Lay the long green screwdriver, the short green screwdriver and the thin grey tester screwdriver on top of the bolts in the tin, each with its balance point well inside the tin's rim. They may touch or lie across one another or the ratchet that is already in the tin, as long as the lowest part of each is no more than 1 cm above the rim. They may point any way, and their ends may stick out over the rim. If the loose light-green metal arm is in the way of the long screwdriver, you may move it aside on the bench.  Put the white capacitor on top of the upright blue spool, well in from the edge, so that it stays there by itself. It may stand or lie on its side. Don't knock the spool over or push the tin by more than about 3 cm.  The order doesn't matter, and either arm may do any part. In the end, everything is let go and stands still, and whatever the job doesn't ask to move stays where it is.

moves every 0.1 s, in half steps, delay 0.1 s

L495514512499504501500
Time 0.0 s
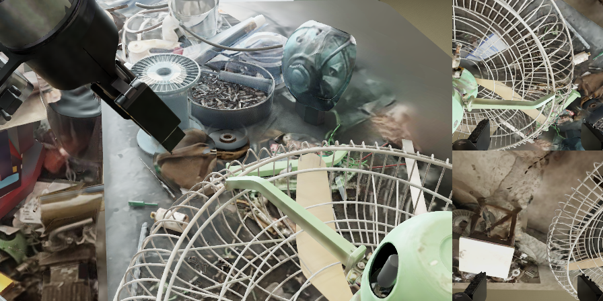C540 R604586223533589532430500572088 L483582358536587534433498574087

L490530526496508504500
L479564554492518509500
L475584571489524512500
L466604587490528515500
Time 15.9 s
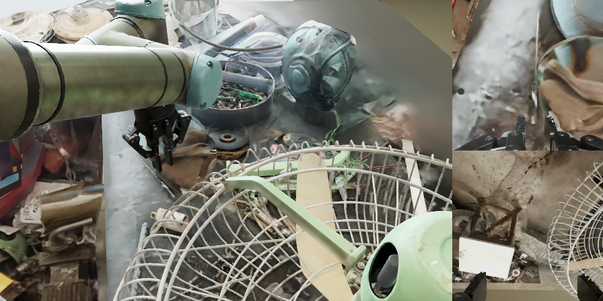C540 R604586223533589532430500572088 L470668437505600493581500559021

L498514496
hold
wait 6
L508510491501502501500
L515518484
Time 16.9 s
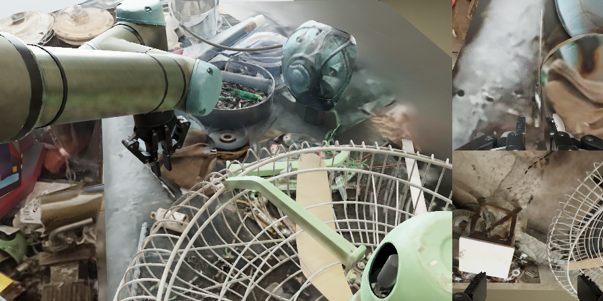C540 R604586223533589532430500572088 L470670436504600493581500558021

L520530475506502502500
L520532475506502502500
L517536478506502502500
L513534485
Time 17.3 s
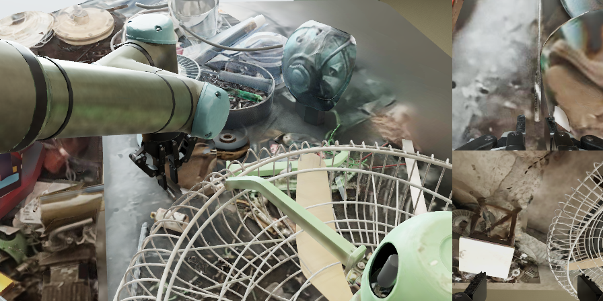C540 R604586223533589532430500572088 L474676431503600496582500557021

L506534490
L504532493501500501500
L501526496
L501522499
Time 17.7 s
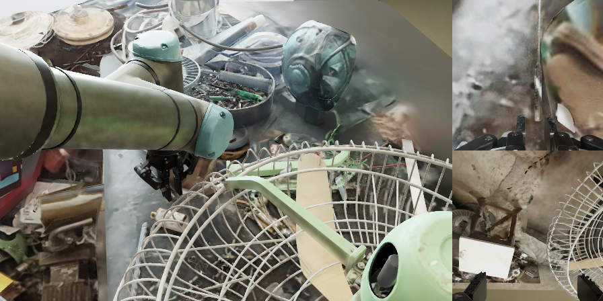C540 R604586223533589532430500572088 L475682430502600497582500557021

L500516500
L499512499
L494508500
L489506501
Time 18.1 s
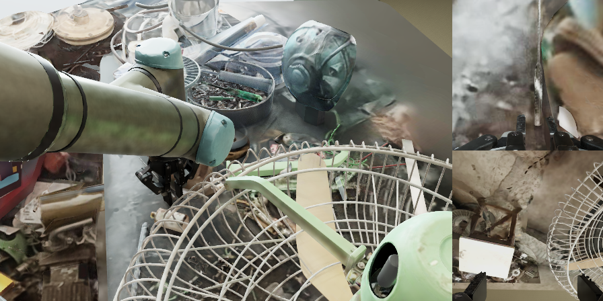C540 R604586223533589532430500572088 L475684430502600497582500557021

L483504507
L481504510
L482502511
L486502509
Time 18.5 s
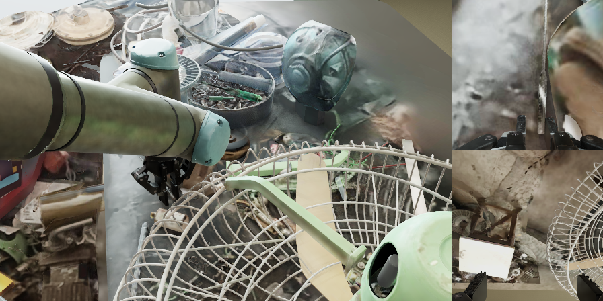C540 R604586223533589532430500572088 L473685432502600497582500557021

L492500506500500500479
L495500503500500500479
L497500500500500500480
L497500500500500500493
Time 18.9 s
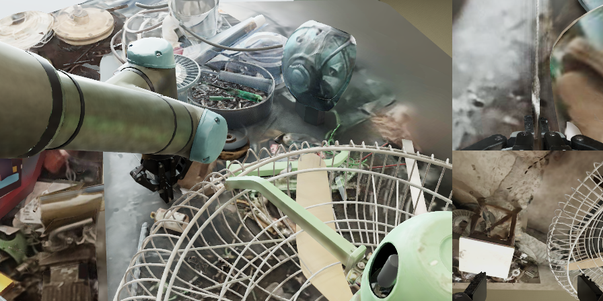C540 R604586223533589532430500572088 L472685432502600497582500557007

L497500500500500500493
L497500500500500500493
L497488500
L497476500
L501446501506494502493
L504426501510488504493
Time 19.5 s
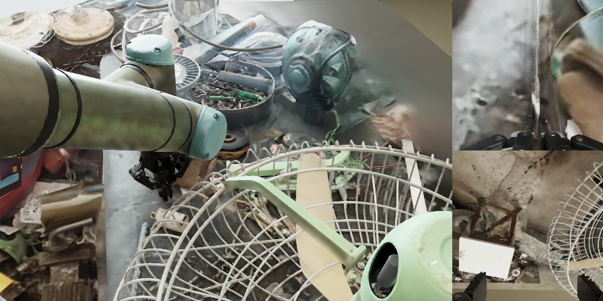C540 R604586223533589532430500572088 L471681432502600497582500557007

L516396503520476507493
L522380506526470510493
L538368523533464514493
L548370537534462516493
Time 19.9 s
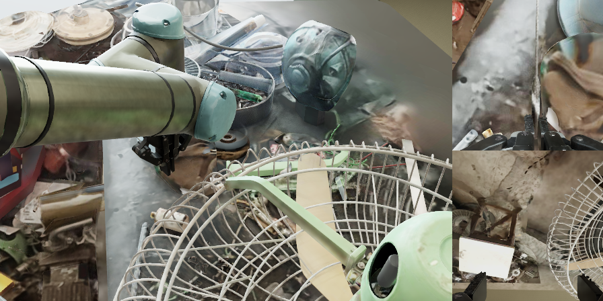C540 R604586223533589532430500572088 L475661434494599512571495570007

L566388567531470514493
L572404585525478511493
L577434606517490505493
L576452613511496502493
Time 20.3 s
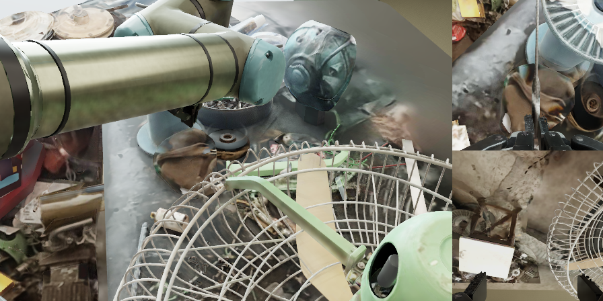C540 R604586223533589532430500572088 L489641451484595528559486579007

L576476623507502498493
L572488627504504496493
L563514631502502489493
L558530631498500485493
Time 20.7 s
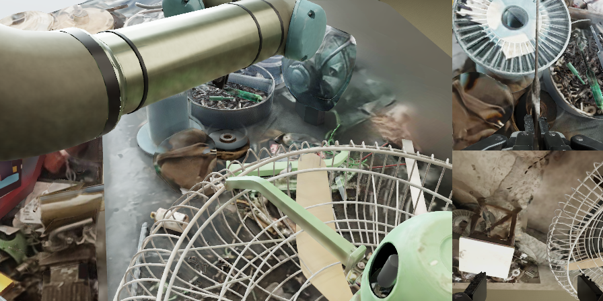C540 R604586223533589532430500572088 L501639472487594531560482578007

L540558621494492479493
L528576613493486478493
L511592590494482476493
L504594573494484479493
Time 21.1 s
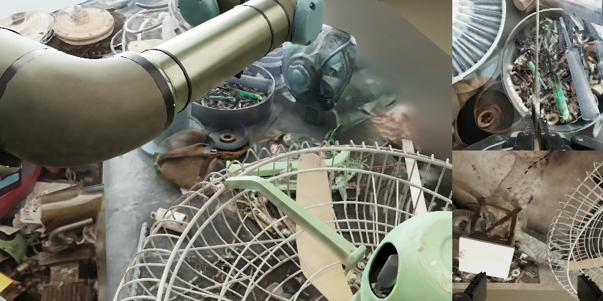C540 R604586223533589532430500572088 L507654494500596527550477583007

L497588548496486483493
L497582537496488486493
L496568520498492490493
L495558514498496493493
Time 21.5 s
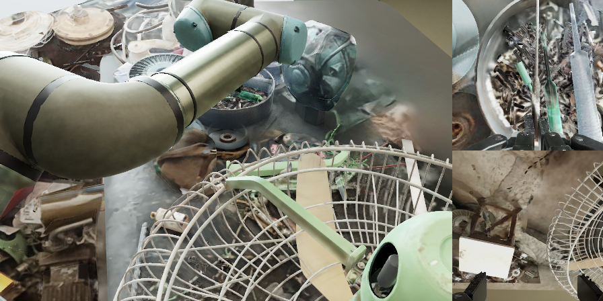C540 R604586223533589532430500572088 L507667500506597525543475587007

L498540506
L499532501
L500516500500498500514
L500508500500498500513
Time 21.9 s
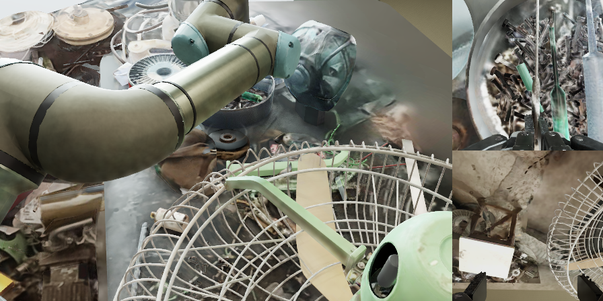C540 R604586223533589532430500572088 L506672501507597525542474587007

L500502500500500500513
hold
hold
hold
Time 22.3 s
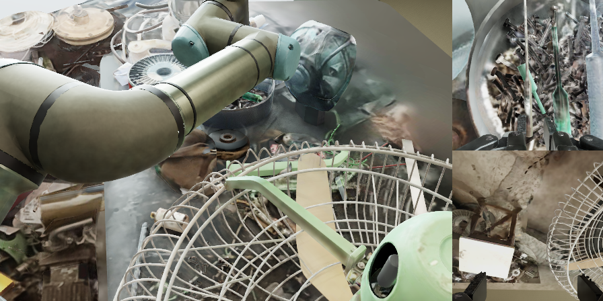C540 R604586223533589532430500572088 L506673501506597525542474587020

hold
hold
hold
L498480496
